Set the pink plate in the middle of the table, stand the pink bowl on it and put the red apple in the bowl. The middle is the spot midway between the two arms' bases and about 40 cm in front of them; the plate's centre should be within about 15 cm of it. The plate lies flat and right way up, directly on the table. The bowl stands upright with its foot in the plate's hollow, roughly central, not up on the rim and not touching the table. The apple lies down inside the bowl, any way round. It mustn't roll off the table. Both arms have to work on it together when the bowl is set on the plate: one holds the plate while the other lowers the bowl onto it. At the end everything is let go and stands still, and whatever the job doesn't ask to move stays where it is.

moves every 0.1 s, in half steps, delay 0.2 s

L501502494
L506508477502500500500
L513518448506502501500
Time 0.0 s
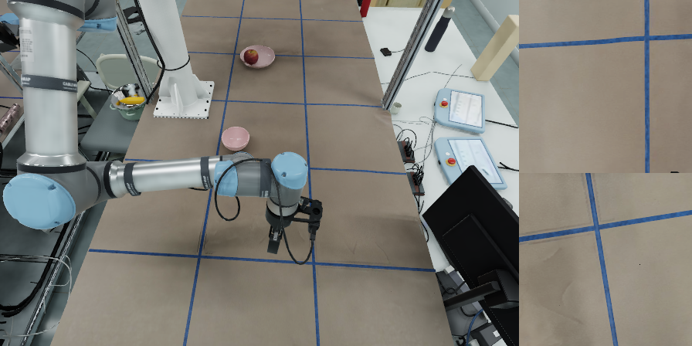C556 R513704327493600493479491403087 L529696740495599512492512401087

L519530412510502501500
L525544373512504501500
L525556333514504499500
L519570293514506497500
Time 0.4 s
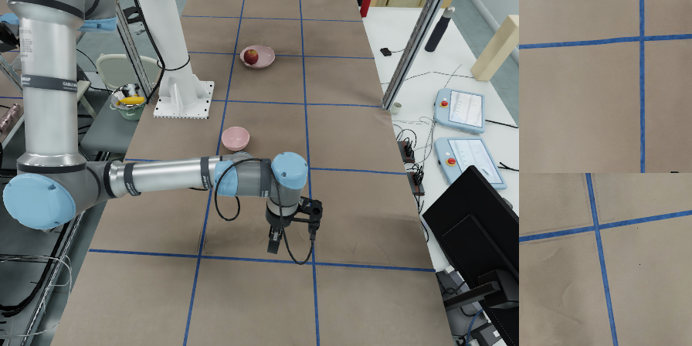C556 R513704327493600493479491403087 L529699735494599514492514401087

L506580258514506495500
L500564305510506495500
L484570282505506493500
L464574260503506492500
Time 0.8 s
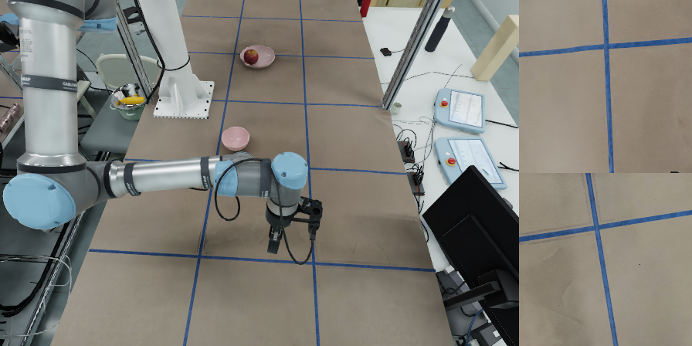C556 R513704327493600493479491403087 L532706712495598520490520402087

L466560306501504494500
L445566274497504492500
L419568253493502491500
L430554300493502493500
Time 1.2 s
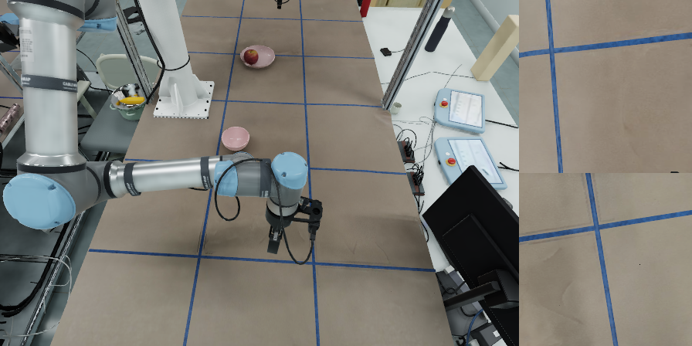C556 R513704327493600493479491403087 L529716683499597523489522403087

L403554277487500493500
L380552263483500494500
L399538311485500495500
L375536298482498498500
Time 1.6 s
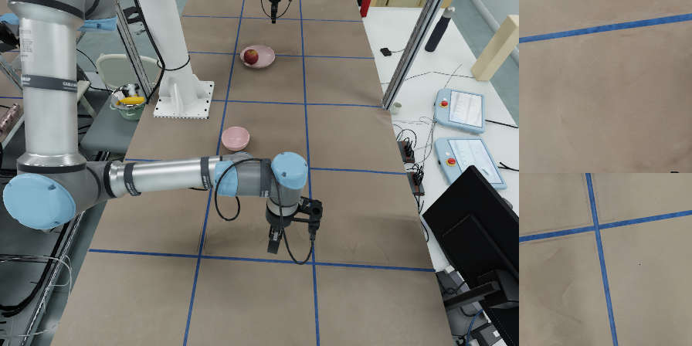C556 R513704327493600493479491403087 L520722660502598520489520403087

L359530295480496500500
L342524291476494500500
L373516336482494502500
L372508350480494502500
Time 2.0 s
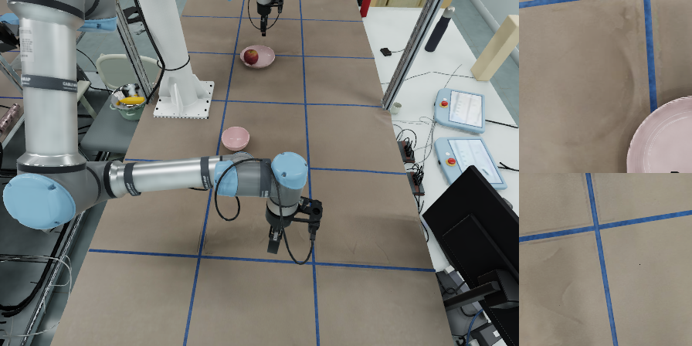C556 R513704327493600493479491403087 L506727635503599513489513401087

L380502369482492504500
L390498384482494504500
L410496409486494503500
L439496438490496503500
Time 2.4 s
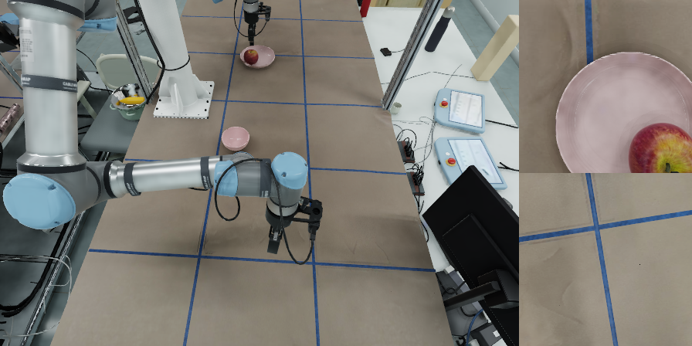C556 R513704327493600493479491403087 L490729616501600505492505400087

L464496463494498503500
L482498480
L491498489
L495498494
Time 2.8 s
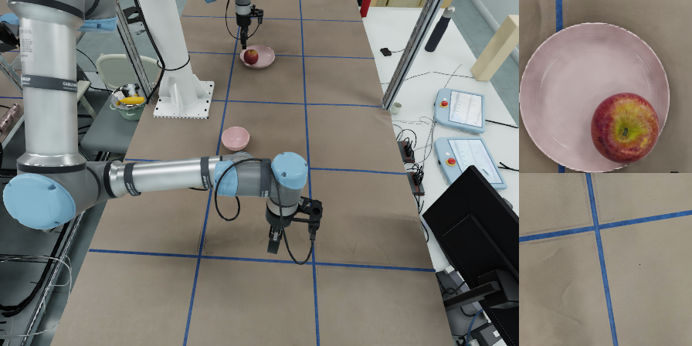C556 R513704327493600493479491403087 L481729608500600501494501400087

L498498496
hold
hold
hold
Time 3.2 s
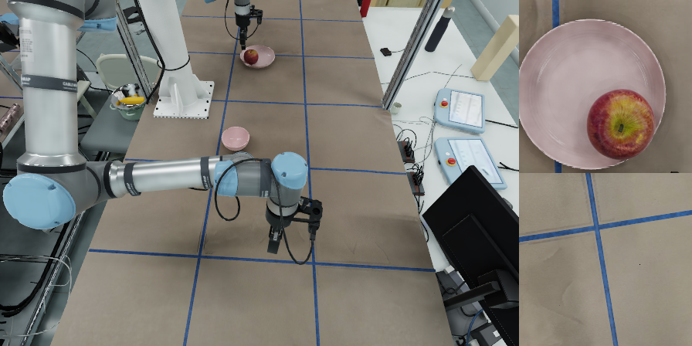C556 R513704327493600493479491403087 L480728607500600500494500400087

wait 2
L508508499
L514514497
L522520496
L528524497
L530526497
L532528497
L532528497
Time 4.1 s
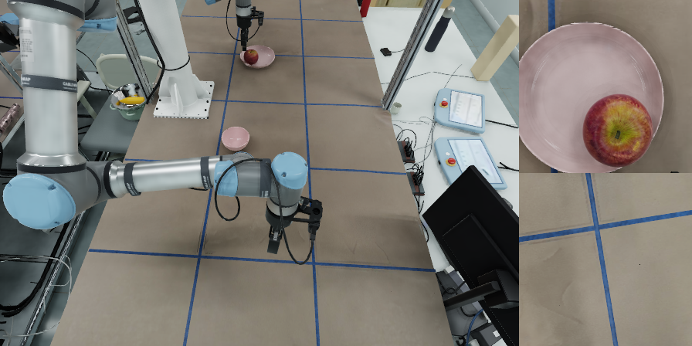C556 R513704327493600493479491403087 L482730606500600500494500400087

L532528497
L532530497
L530530497
L526532499
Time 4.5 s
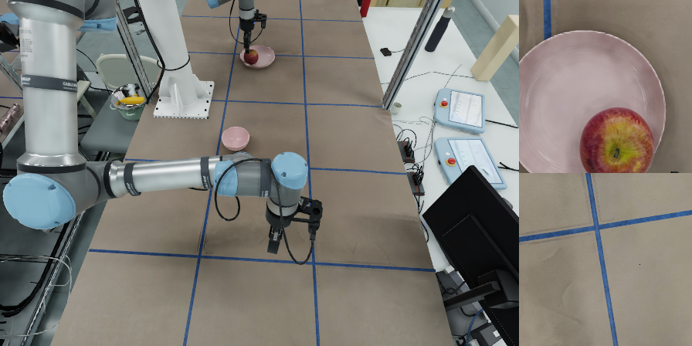C556 R513704327493600493479491403087 L486733605500600500494500400087

L522534500
L516538500
L512540501
L508540501
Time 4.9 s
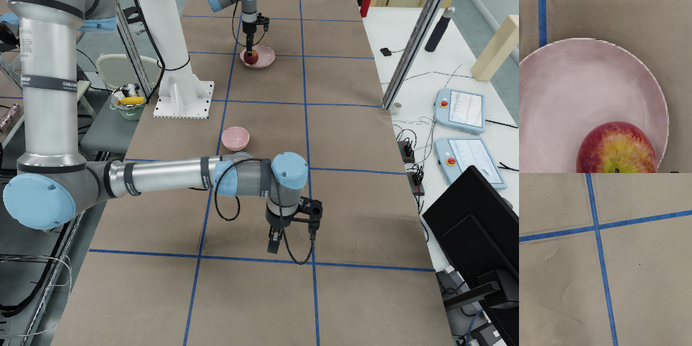C556 R513704327493600493479491403087 L489737605500600500494500400087

L504538502
L502536502
L500532502
L500526502
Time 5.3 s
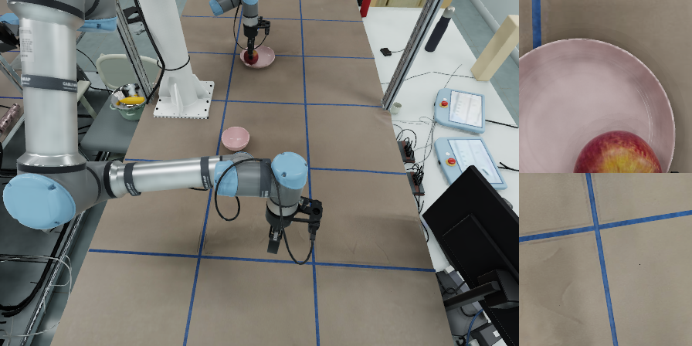C556 R513704327493600493479491403087 L490742604500600500494500400087

L500520504
L500512504
L500506504
L500502502502500500492
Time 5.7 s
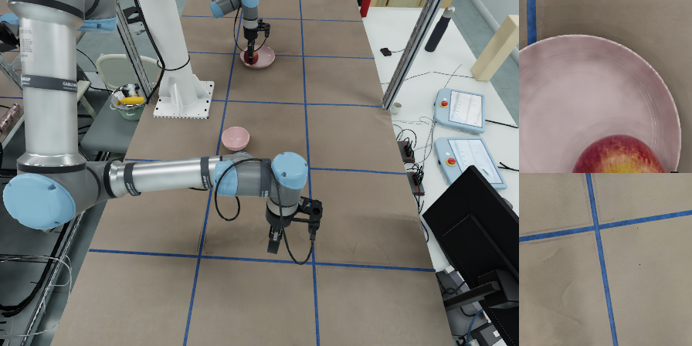C556 R513704327493600493479491403087 L490744604500600500494500400087

L500498502502500500492
L500496502502500500488
L500494502500500500488
L500492500500500500490
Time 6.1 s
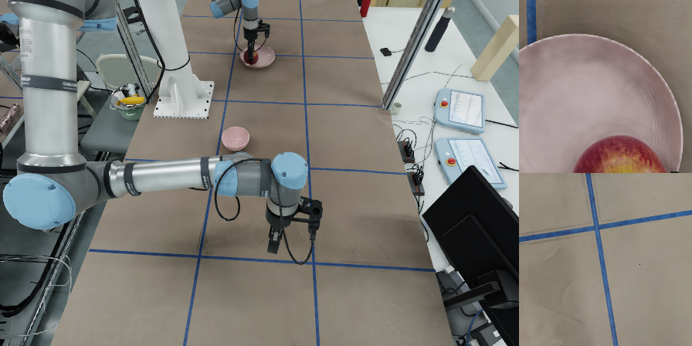C556 R513704327493600493479491403087 L490745605500600500494500400081

L502490502500500500491
L502492502500500500460
L502492504500500500460
L502476504500500500460
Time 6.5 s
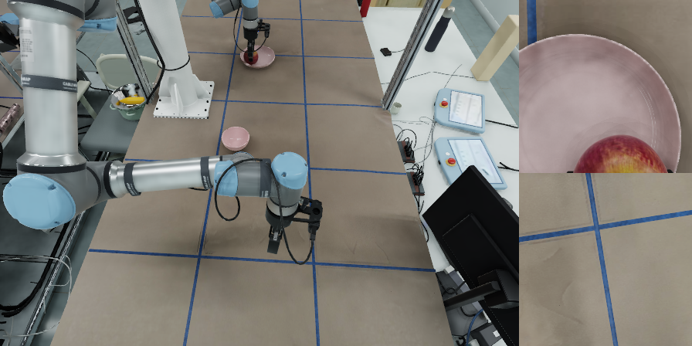C556 R513704327493600493479491403087 L490744604500600500494500400078

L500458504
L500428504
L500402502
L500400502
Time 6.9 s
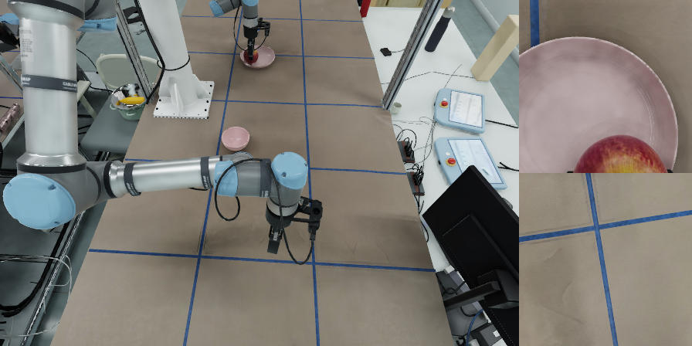C556 R513704327493600493479491403087 L490741604500600500494500400078

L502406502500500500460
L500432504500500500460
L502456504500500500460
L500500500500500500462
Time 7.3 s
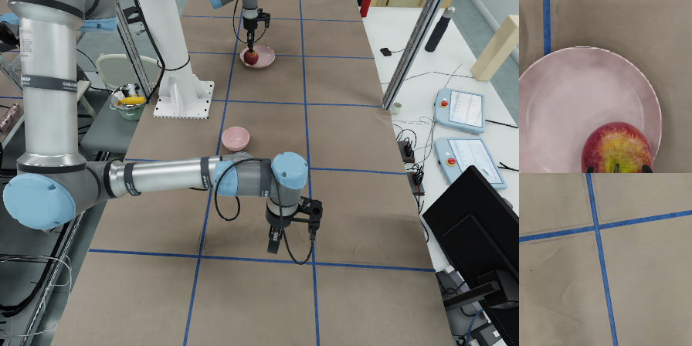C556 R513704327493600493479491403087 L490730604500600500494500400041

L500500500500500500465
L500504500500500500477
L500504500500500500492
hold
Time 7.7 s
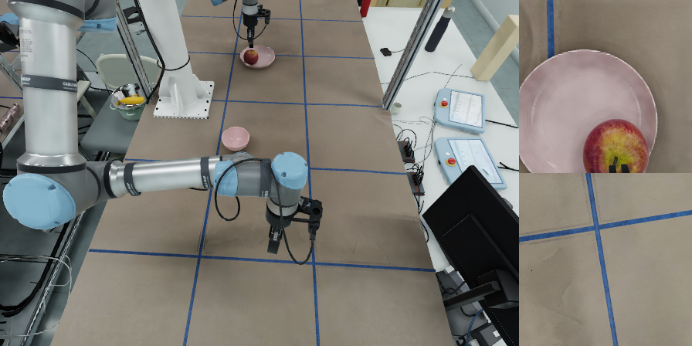C556 R513704327493600493479491403087 L490727604500600500494499400001

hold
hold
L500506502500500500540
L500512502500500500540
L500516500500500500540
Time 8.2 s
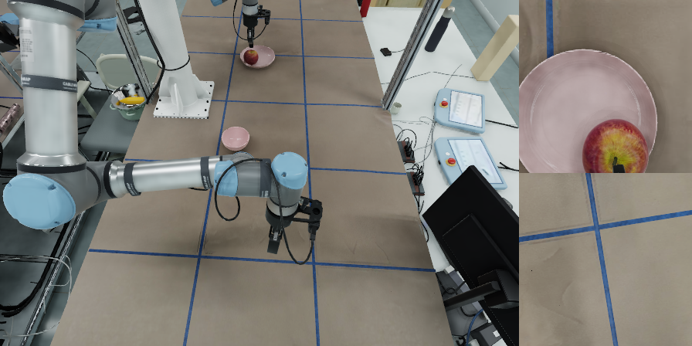C556 R513704327493600493479491403087 L490728604500600499494499400000

L500520500502500500540
L500522502502500500540
L500524500502500500540
L500524500500500500540
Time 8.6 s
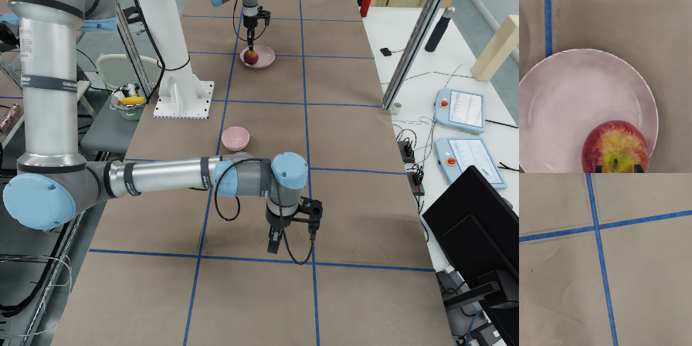C556 R513704327493600493479491403087 L490729604500600499494499400036

L500524500500500500540
L500524500500500500534
L500524500500500500519
L500524500500498500509
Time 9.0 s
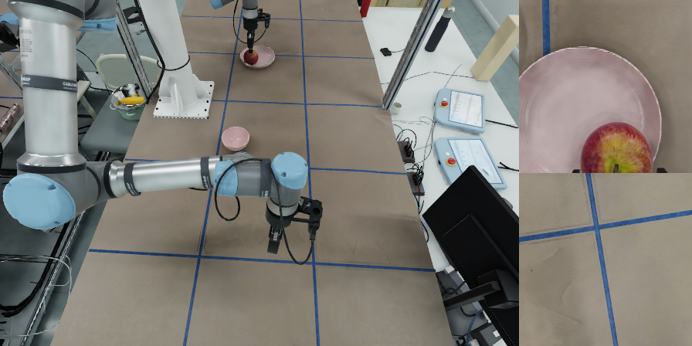C556 R513704327493600493479491403087 L490732604500600500494500400074

L502524500500498500508
L502524500
L502524500
L500526500
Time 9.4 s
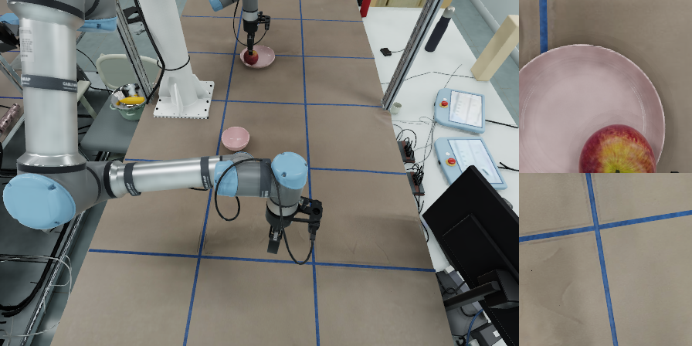C556 R513704327493600493479491403087 L490735604500600500494500400087

L500528498
L500532500
L500536500
L500538500
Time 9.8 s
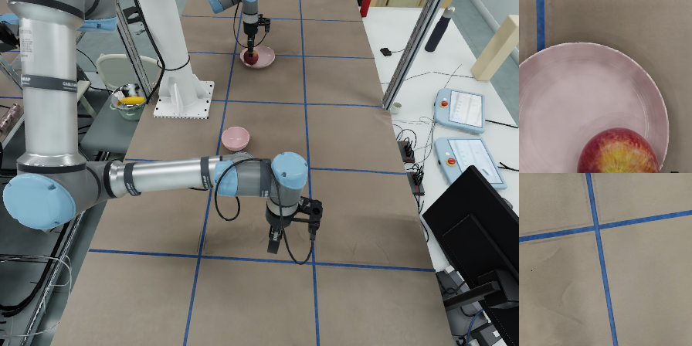C556 R513704327493600493479491403087 L490738604500600500495500400087

L500538500
L500536500
L500532500
L500526500
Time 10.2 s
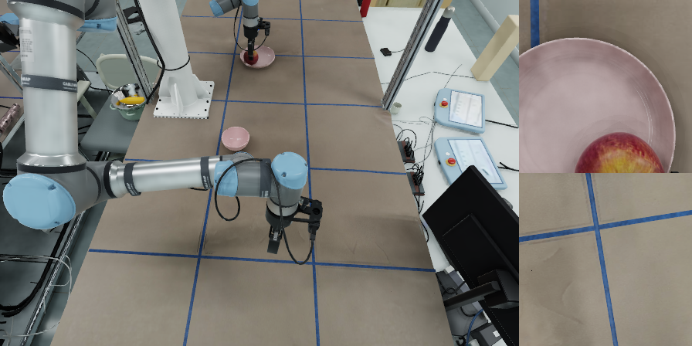C556 R513704327493600493479491403087 L490742604500600500495500400087

L500520500
L500512500
L500504500
L500498500500500500492
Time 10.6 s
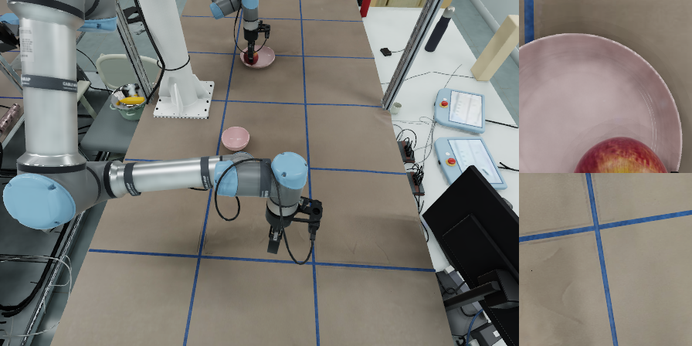C556 R513704327493600493479491403087 L490746604500600500495500400087

L500494500500500500492
L500492500500500500488
L500490500500500500488
L500490500500500500490
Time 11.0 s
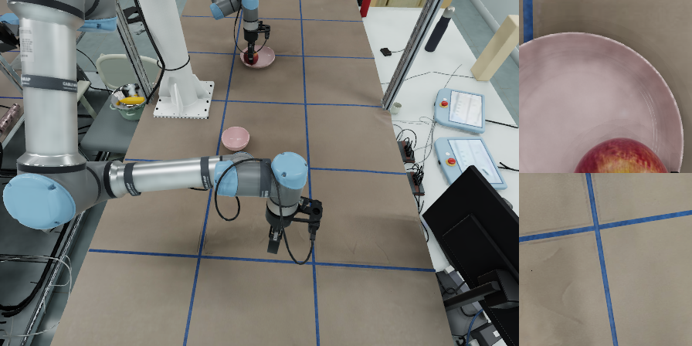C556 R513704327493600493479491403087 L490746604500600500495500400084

L500490502502500500491
L502490502502500500460
L502492502500500500460
L502474502500500498460
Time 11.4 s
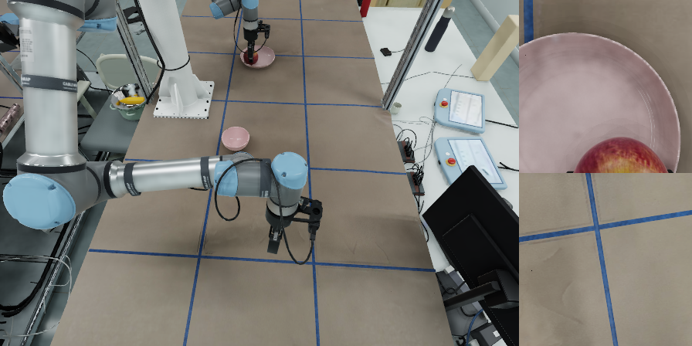C556 R513704327493600493479491403087 L490745604499600500495500400078

L502458500
L502426502
L502402502
L502398502
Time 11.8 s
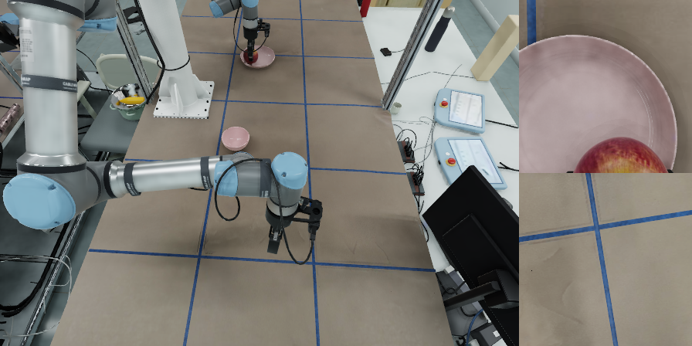C556 R513704327493600493479491403087 L490743604500600500495500400078

L500404502
L500430502
L500454502
L500474502
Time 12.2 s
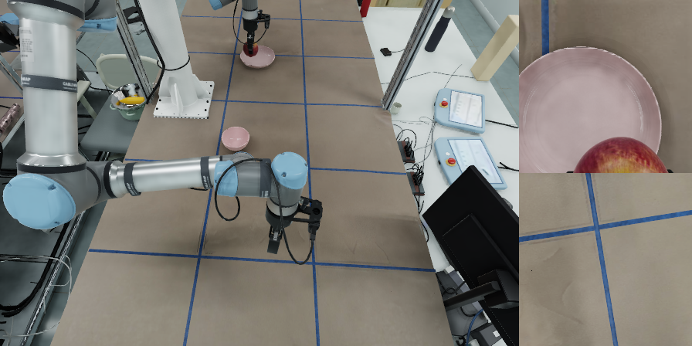C556 R513704327493600493479491403087 L490731604500600500495500400078

L500486502
L500494502
hold
hold
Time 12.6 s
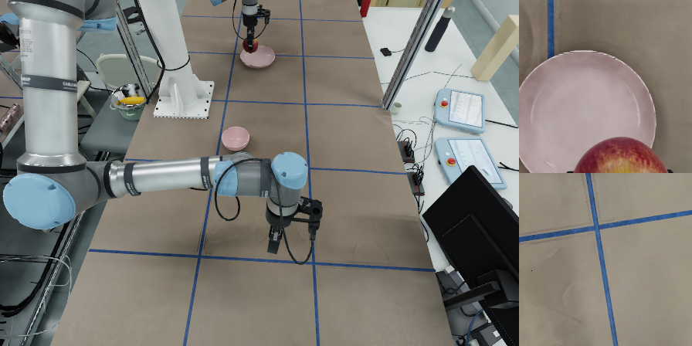C556 R513704327493600493479491403087 L490727604500600500495500400078

L500504502
L500506500
L500504500
L500504500
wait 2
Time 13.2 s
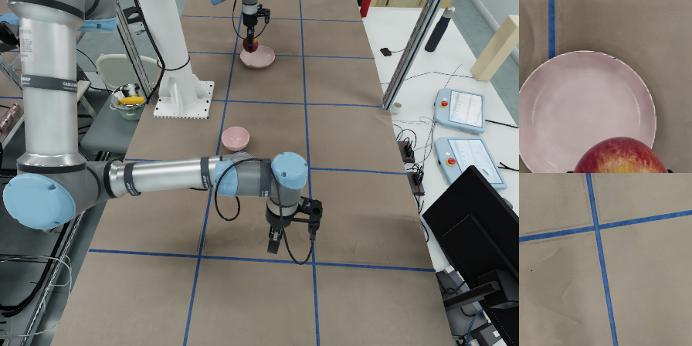C556 R513704327493600493479491403087 L490727604500600500495500400078

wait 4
L477516470
L420548404
L355574340
L367566355
L363560359
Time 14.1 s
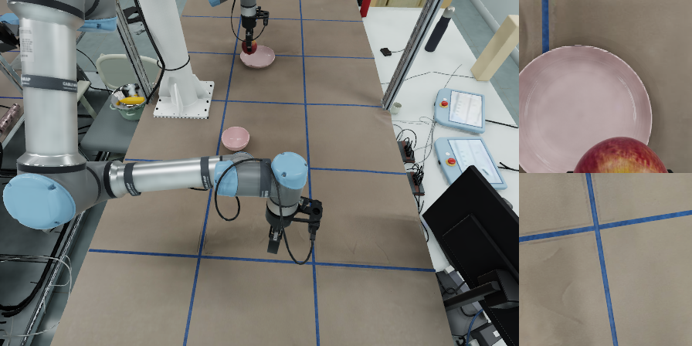C556 R513704327493600493479491403087 L486729600500600500495500400078

L402538403
L435522438
L464512465
L482506484
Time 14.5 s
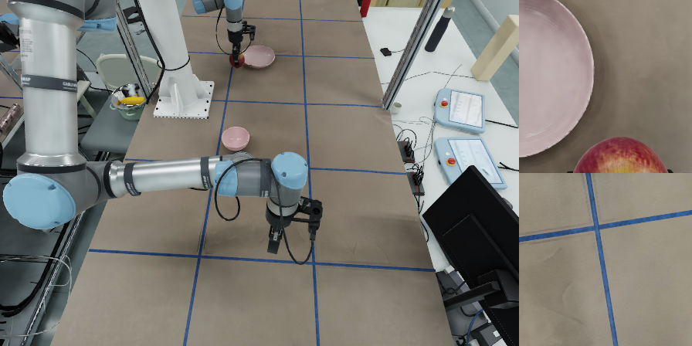C556 R513704327493600493479491403087 L471737583500600500495500400078

L493502493
L498502496
hold
hold
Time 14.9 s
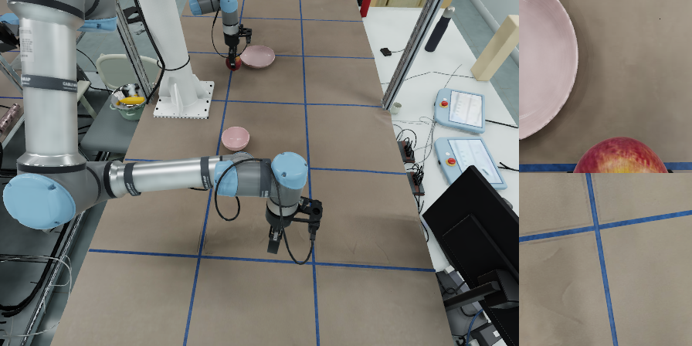C556 R513704327493600493479491403087 L468738580500600500495500400078

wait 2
L500508502
L500516502
L500526500
L500532502
L500534502
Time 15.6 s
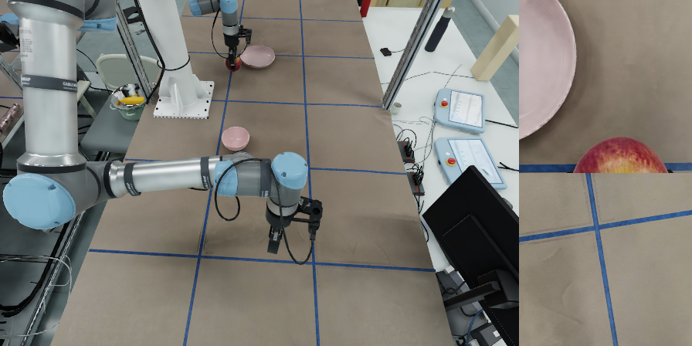C556 R513704327493600493479491403087 L467738580500600500495500400078

L500532502
L500530500
L500526500
L500522500
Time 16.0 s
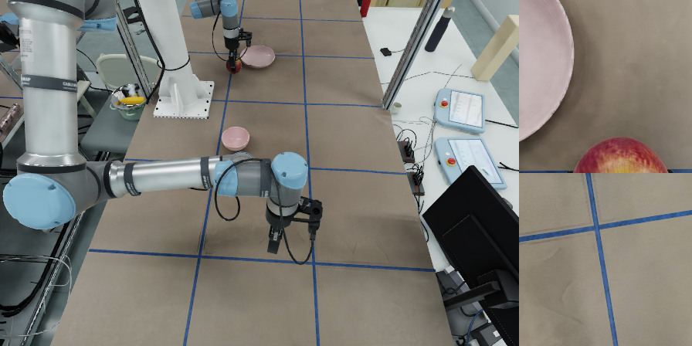C556 R513704327493600493479491403087 L468743580500600500495500400078

L500516500
L498510500500502500514
L498506500500502500510
L498502500500500500510
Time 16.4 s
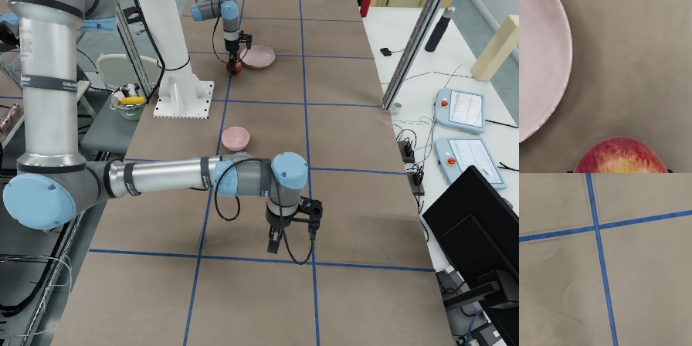C556 R513704327493600493479491403087 L468745580500600500495500400078

L500500500500500500510
L500482500500500500508
L500464500
L500426500
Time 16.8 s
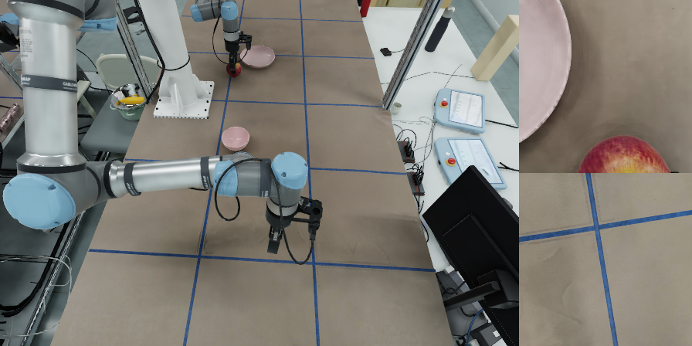C556 R513704327493600493479491403087 L467746580500600500494500400087

L500392500
L502370500
L500356500
L502370500500500500460
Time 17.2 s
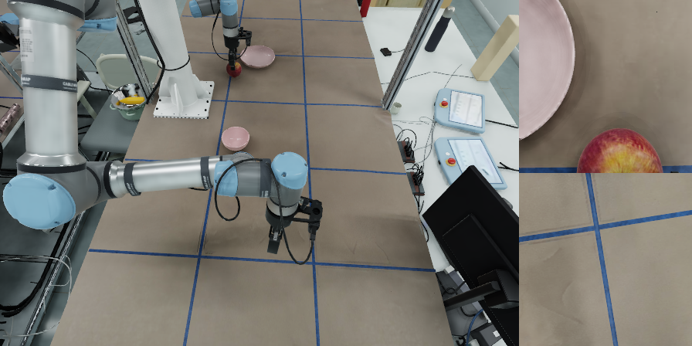C556 R513704327493600493479491403087 L467738580500600500494500400087

L500388500500500500460
L500422502500500500460
L500450502
L500472500498500500460
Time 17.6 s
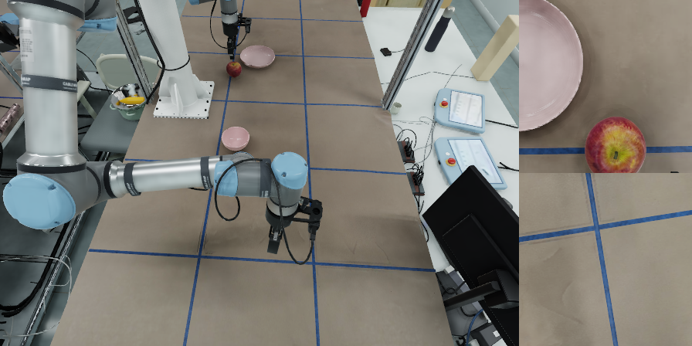C556 R513704327493600493479491403087 L467722580500600501494501400072

L502484500498500500469
L502492500498500500477
L502496500500500500478
L500498502500500500491
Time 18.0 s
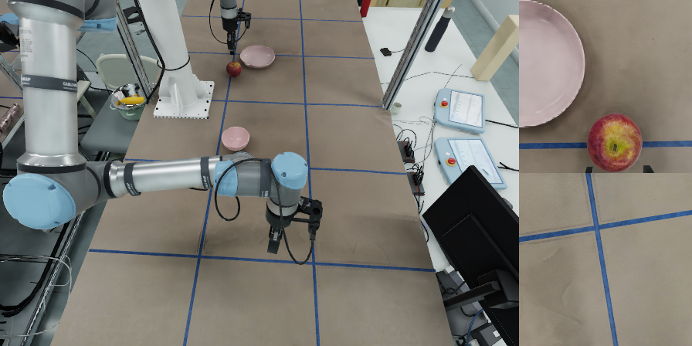C556 R513704327493600493479491403087 L467718580500600500494500400034

L500500502
hold
hold
hold
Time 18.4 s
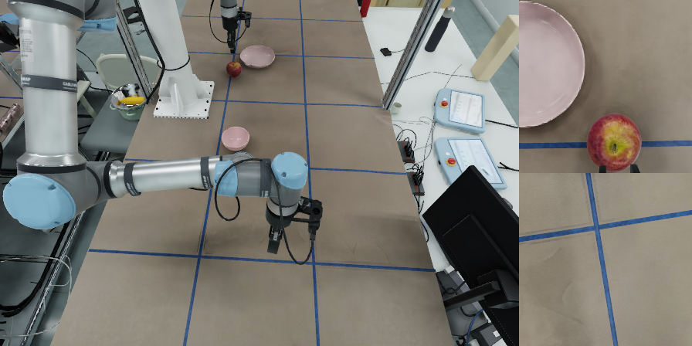C556 R513704327493600493479491403087 L467718580500600500494500400025

hold
L502506500
L510514503498500502500
L525526510494498503500
L540540518490496503500
L557554530486496503500
L573566545484496504500
L587574562480496504500
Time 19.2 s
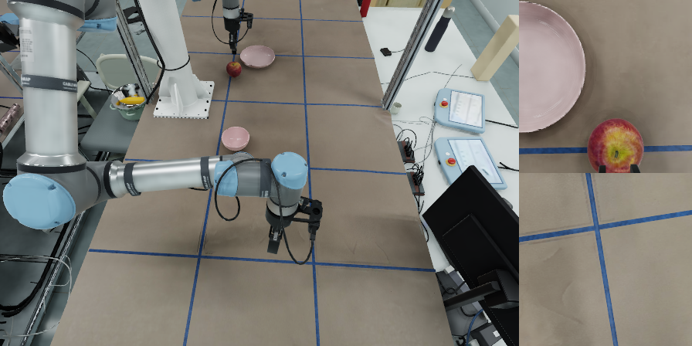C556 R513704327493600493479491403087 L471721581499600497495497400025

L597578583476496504500
L601576606474496505500
L601572628472498503500
L598562651472498501500
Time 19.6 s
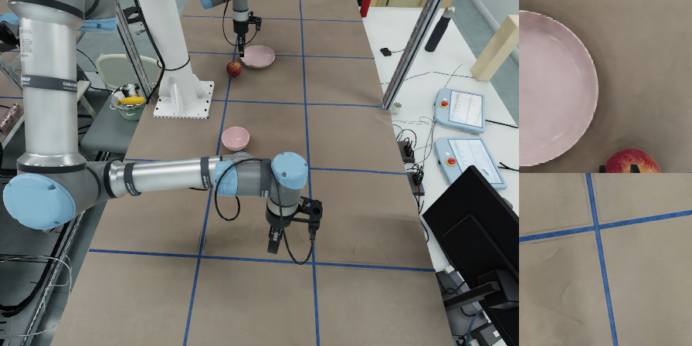C556 R513704327493600493479491403087 L480729588498599490497490401025

L589552668472500501500
L577540681472502499500
L561528687474502499500
L545516686476504498500
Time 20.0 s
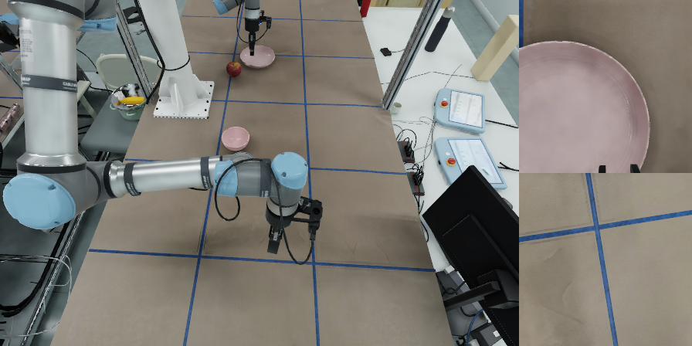C556 R513704327493600493479491403087 L492737604497598478498478402025

L530508676478504498500
L516500657480504498500
L507498632484504498500
L502496598488502497500
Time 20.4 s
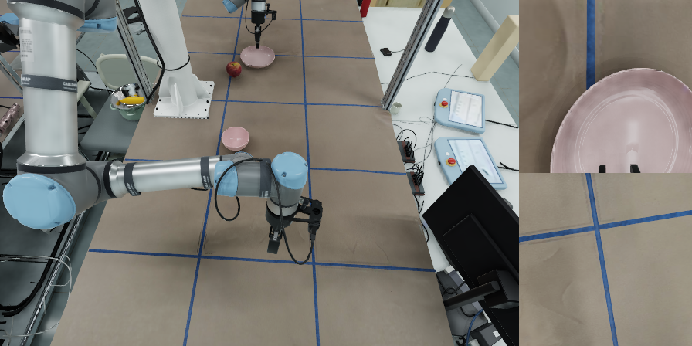C556 R513704327493600493479491403087 L499740628497594467496467406025

L500496564494502499500
L500498538
L500500520
L499500510
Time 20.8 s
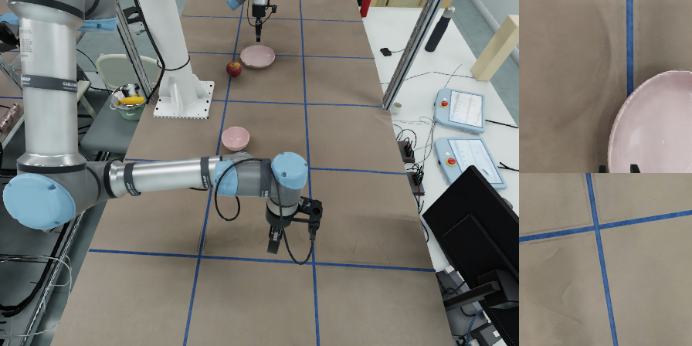C556 R513704327493600493479491403087 L499739639498593462495462408025

L500500504
L500500502
hold
hold
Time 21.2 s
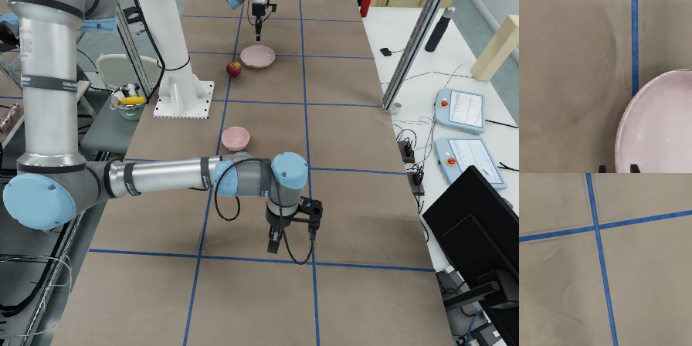C556 R513704327493600493479491403087 L499739640498593462494462408025

R501504506
R504514524498498500500
R507530554496494498500
R509550592494490497500
R507570632491488495500
R501586671493484493500
R489598710497482490500
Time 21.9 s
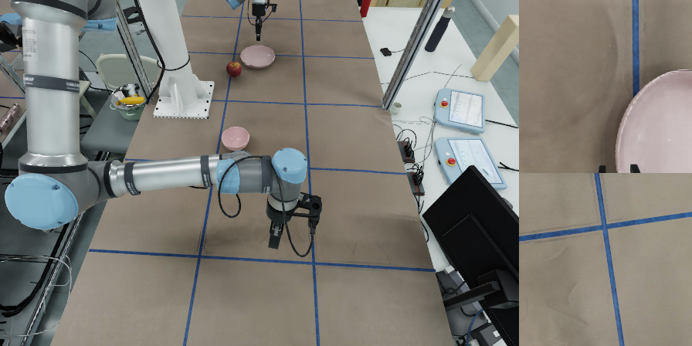C556 R514708335494599490482490402087 L499739641498593462495462407025

R472606744503482488500
R472582696503486490500
R451582716509486489500
R429578734515486488500
